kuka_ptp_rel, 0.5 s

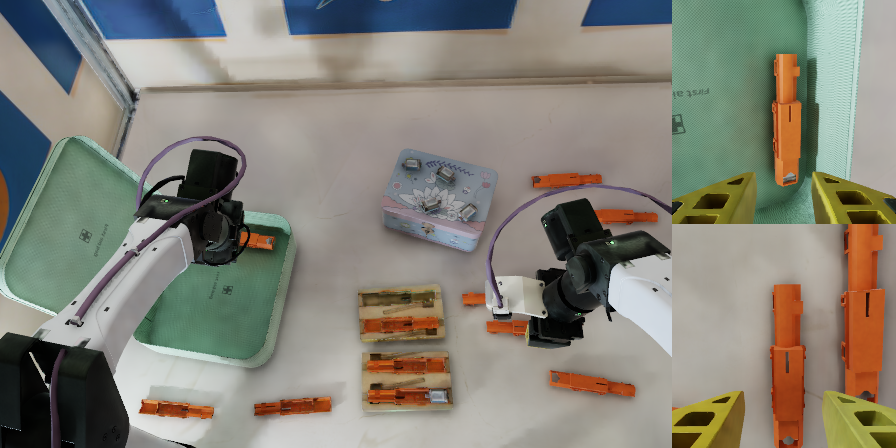R joints 15 89 57 -54 -12 -72, 254 -204 56, -1 21 -98, 100 -3 -1, 37. L joints -9 94 67 -43 -11 -90, 372 281 100, 37 14 -92, 93 -12 36, 27. Camera 11 7 856, 45 11 -89, 5 -99 -10

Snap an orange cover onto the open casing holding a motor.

R: PTP_REL {A1 -0.35, A2 0.51, A3 -0.52, A4 0.87, A5 0.04, A6 -0.51}
R: GRIP(37.5)
L: GRIP(26.2)
